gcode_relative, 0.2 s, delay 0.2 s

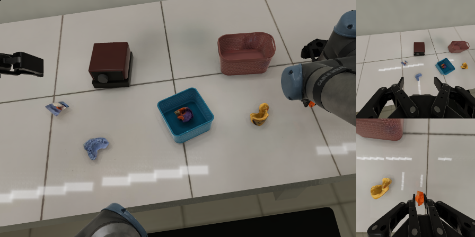R 509 -354 79, 0 0 -100, 15 -99 0, 26. L 377 351 421, 47 -2 -88, -1 -100 2, 88. Camera -1 3 866, 51 6 -86, 1 -100 -6

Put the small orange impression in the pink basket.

T1 G91 G1 X49.8 Y39.9 Z13.5 A0.0 B0.0 C-0.7 S0.1
